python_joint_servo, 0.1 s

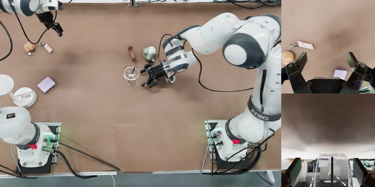R joints 30 32 11 -128 109 136 19, 341 -45 19, -11 84 -53, -99 -13 -1, 85. L joints 14 13 -22 -117 7 128 22, 576 446 183, -1 1 -100, -57 -82 -1, 84. Camera -157 -17 1035, 37 -2 -93, -3 -100 1
right.servo_j([0.523, 0.560, 0.183, -2.239, 1.901, 2.373, 0.327])
right.gripper.move(0.085)
left.servo_j([0.240, 0.223, -0.393, -2.039, 0.115, 2.239, 0.376])
left.gripper.move(0.084)

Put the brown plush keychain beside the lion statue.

right.servo_j([0.517, 0.554, 0.187, -2.251, 1.900, 2.354, 0.327])
left.servo_j([0.364, 0.272, -0.345, -2.048, 0.123, 2.311, 0.753])
left.gripper.move(0.085)
